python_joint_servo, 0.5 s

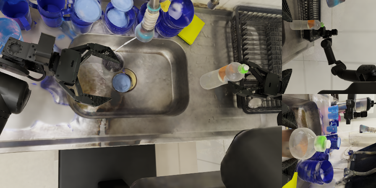R joints 21 -40 -14 -83 -34 -21 82, 320 -315 154, 34 92 -21, 94 -35 1, 62. L joints 7 44 -11 -109 36 -4 -82, 264 85 238, -22 -97 -5, -97 22 1, 95. Camera 148 211 812, 14 -29 -95, -4 -96 28
right.servo_j([0.359, -0.701, -0.247, -1.448, -0.599, -0.358, 1.428])
right.gripper.move(0.062)
left.servo_j([0.117, 0.774, -0.189, -1.897, 0.633, -0.065, -1.424])
left.gripper.move(0.095)

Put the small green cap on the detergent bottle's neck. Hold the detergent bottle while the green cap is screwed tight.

right.servo_j([0.371, -0.719, -0.276, -1.416, -0.629, -0.366, 1.475])
right.gripper.move(0.095)
left.gripper.move(0.094)
